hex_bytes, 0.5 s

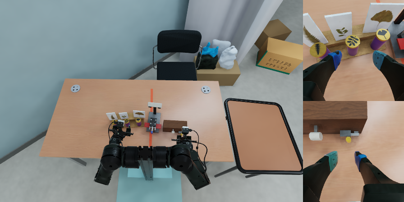R 207 1220 403, 4 81 59, 100 1 -7, 28. L -207 1179 475, 16 57 81, 98 -1 -19, 55. Camera 1311, -1 87 50, 100 1 0

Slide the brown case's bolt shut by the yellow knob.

7FC7FA7C9800800800B03800800800800800800648
